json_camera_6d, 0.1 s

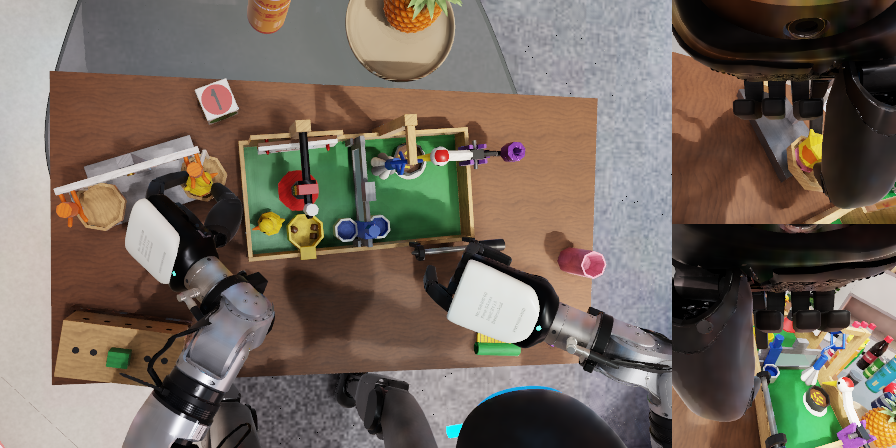R 150 71 774, -33 -37 87, 89 20 42, 38, tips -30 -70 206, -29 -125 216, -11 -72 124, 12 -75 124, 33 -86 130. L -182 -56 776, 8 -64 76, -94 -31 -16, 32, tips 4 78 200, 4 127 207, 10 76 122, 32 81 120, 54 87 122. Camera 1016, 18 4 -98
{"right": {"position": [0.150, 0.071, 0.774], "rotation": [0.326, -0.906, -0.268, 0.887, 0.195, 0.418], "gripper": 0.038, "thumb": [-0.030, -0.070, 0.206], "index": [-0.029, -0.125, 0.216], "middle": [-0.011, -0.072, 0.124], "ring": [0.012, -0.075, 0.124], "little": [0.033, -0.086, 0.130]}, "left": {"position": [-0.182, -0.056, 0.776], "rotation": [-0.333, 0.702, 0.630, -0.939, -0.306, -0.156], "gripper": 0.032, "thumb": [0.004, 0.078, 0.200], "index": [0.004, 0.127, 0.207], "middle": [0.010, 0.076, 0.122], "ring": [0.032, 0.081, 0.120], "little": [0.054, 0.087, 0.122]}}

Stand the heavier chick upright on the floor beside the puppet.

{"right": {"position": [0.150, 0.071, 0.774], "rotation": [0.325, -0.907, -0.268, 0.888, 0.195, 0.417], "gripper": 0.046, "thumb": [-0.030, -0.070, 0.206], "index": [-0.029, -0.125, 0.216], "middle": [-0.011, -0.072, 0.124], "ring": [0.012, -0.075, 0.124], "little": [0.033, -0.086, 0.130]}, "left": {"position": [-0.181, -0.065, 0.757], "rotation": [-0.336, 0.674, 0.658, -0.938, -0.298, -0.175], "gripper": 0.000, "thumb": [0.004, 0.078, 0.200], "index": [0.004, 0.127, 0.207], "middle": [0.010, 0.076, 0.122], "ring": [0.032, 0.081, 0.120], "little": [0.054, 0.087, 0.122]}}
